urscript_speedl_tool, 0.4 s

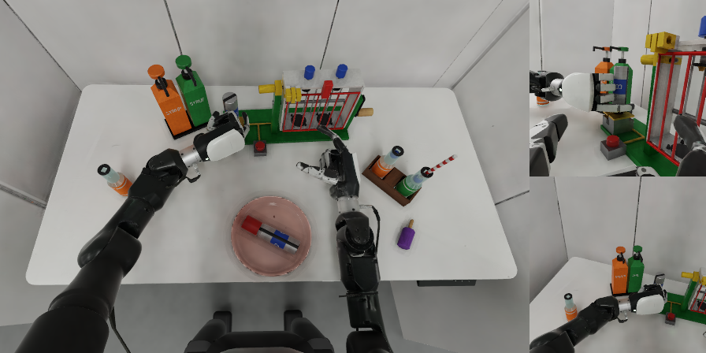R 130 587 337, -89 -13 45, 46 -6 89, 99, tips 0 87 186, 2 211 176, 0 118 110, -25 125 117, -49 124 113. L -76 641 461, 2 15 99, 100 -1 -2, 61, tips 7 108 192, 6 189 187, 10 119 114, 34 124 118, 58 125 113. Camera 717, 3 92 40, 100 -3 0

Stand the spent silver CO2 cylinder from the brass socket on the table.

speedl(in_tool([0.000, 0.000, 0.000, 0.00, 0.00, 0.00]), a=5) # right
rq_move(0) # right
set_thumb([0.000, 0.000, 0.000]) # right
set_index([0.000, 0.000, 0.000]) # right
set_middle([0.000, 0.000, 0.000]) # right
set_ring([0.000, 0.000, 0.000]) # right
set_little([0.000, 0.000, 0.000]) # right
speedl(in_tool([-0.002, 0.002, 0.006, 0.00, 0.00, 0.00]), a=5) # left
rq_move(98) # left
set_thumb([0.000, 0.000, 0.000]) # left
set_index([0.000, 0.000, 0.000]) # left
set_middle([0.000, 0.000, 0.000]) # left
set_ring([0.000, 0.000, 0.000]) # left
set_little([0.000, 0.000, 0.000]) # left
